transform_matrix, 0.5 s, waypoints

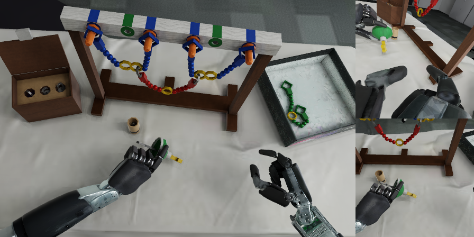R 326 -231 136, 61 75 -26, 79 -56 25, 32, tips 9 15 127, 9 76 144, -2 35 87, -18 32 83, -36 29 82. L 371 6 72, 78 -60 -18, -15 -46 88, 68, tips -7 -7 124, -8 87 144, 4 33 85, 21 31 80, 37 31 78. Camera 154 1 757, 40 -7 -91, -1 -100 7
right matrix: -0.042 0.789 0.613 0.326 0.362 -0.560 0.745 -0.231 0.931 0.253 -0.262 0.136; gripper: 0.032; thumb: 0.009 0.015 0.127; index: 0.009 0.076 0.144; middle: -0.002 0.035 0.087; ring: -0.018 0.032 0.083; little: -0.036 0.029 0.082
left matrix: 0.605 -0.151 0.782 0.371 0.659 -0.456 -0.598 0.006 0.447 0.877 -0.176 0.072; gripper: 0.068; thumb: -0.007 -0.007 0.124; index: -0.008 0.087 0.144; middle: 0.004 0.033 0.085; ring: 0.021 0.031 0.080; little: 0.037 0.031 0.078

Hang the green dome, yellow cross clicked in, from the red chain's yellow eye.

right matrix: -0.053 0.750 0.659 0.323 0.321 -0.613 0.722 -0.263 0.946 0.250 -0.208 0.147; gripper: 0.040
left matrix: 0.583 -0.442 0.682 0.381 0.343 -0.627 -0.700 -0.002 0.737 0.642 -0.213 0.071; gripper: 0.045; index: -0.008 0.086 0.144; middle: 0.004 0.034 0.085
